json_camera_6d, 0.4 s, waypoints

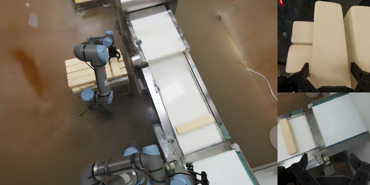R 308 471 889, 47 30 83, -4 95 -32, 88. L -262 -320 1661, 5 78 63, -95 23 -21, 87. Camera 1493, 0 -30 -95
{"right": {"position": [0.308, 0.471, 0.889], "rotation": [0.884, -0.117, -0.452, -0.039, 0.946, -0.321], "gripper": 0.088}, "left": {"position": [-0.262, -0.320, 1.661], "rotation": [0.311, 0.586, -0.748, -0.949, 0.232, -0.212], "gripper": 0.087}}

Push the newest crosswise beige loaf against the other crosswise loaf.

{"right": {"position": [0.307, 0.471, 0.889], "rotation": [0.884, -0.117, -0.452, -0.038, 0.946, -0.321], "gripper": 0.088}, "left": {"position": [-0.266, -0.323, 1.647], "rotation": [0.458, 0.555, -0.694, -0.871, 0.127, -0.474], "gripper": 0.088}}
